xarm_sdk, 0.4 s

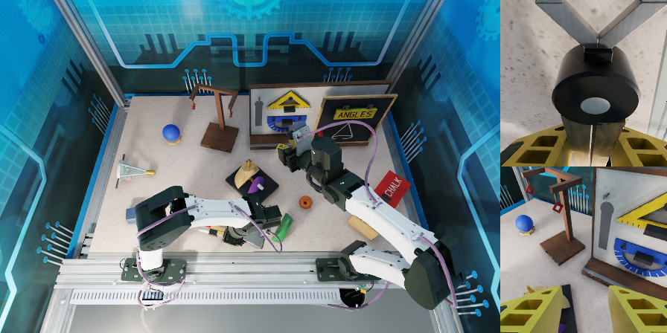R 321 -111 256, 79 49 -35, 53 -85 0, 34. L 112 66 35, 10 31 -95, -97 25 -2, 26. Camera -158 -4 961, 50 0 -87, -1 -100 -1
right.set_servo_cartesian([320.8, -111.2, 256.1, -179.4, -69.2, 31.2])
right.set_gripper_position(307)
left.set_servo_cartesian([112.4, 66.4, 35.0, -179.0, 18.9, -104.3])
left.set_gripper_position(235)

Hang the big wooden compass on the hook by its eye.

right.set_servo_cartesian([320.8, -111.0, 256.0, -179.5, -69.2, 31.3])
right.set_gripper_position(305)
left.set_servo_cartesian([111.3, 67.5, 51.9, -179.1, 19.2, -104.3])
left.set_gripper_position(134)
